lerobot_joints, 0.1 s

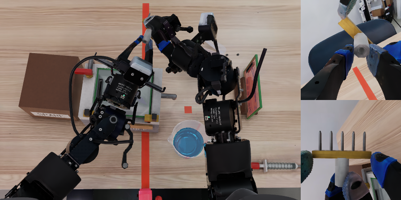R joints 18 2 -5 89 70 -29 -44, 407 -21 228, 69 59 -41, -23 -36 -90, 62. L joints -14 -14 45 80 0 21 -7, 388 -5 221, 92 -38 5, -34 -87 -36, 15. Camera 44 -13 896, 29 0 -96, -1 -100 0
{"right_j1.pos": 17.5, "right_j2.pos": 2.2, "right_j3.pos": -5.3, "right_j4.pos": 88.7, "right_j5.pos": 70.4, "right_j6.pos": -28.6, "right_j7.pos": -44.4, "right_grip.pos": 65, "left_j1.pos": -14.4, "left_j2.pos": -13.8, "left_j3.pos": 45.3, "left_j4.pos": 79.6, "left_j5.pos": -0.4, "left_j6.pos": 20.7, "left_j7.pos": -7.1, "left_grip.pos": 16}

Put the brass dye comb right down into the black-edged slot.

{"right_j1.pos": 17.5, "right_j2.pos": 2.2, "right_j3.pos": -5.3, "right_j4.pos": 88.7, "right_j5.pos": 70.4, "right_j6.pos": -28.6, "right_j7.pos": -44.4, "right_grip.pos": 57, "left_j1.pos": -14.4, "left_j2.pos": -13.8, "left_j3.pos": 45.3, "left_j4.pos": 79.6, "left_j5.pos": -0.4, "left_j6.pos": 20.7, "left_j7.pos": -7.1, "left_grip.pos": 7}
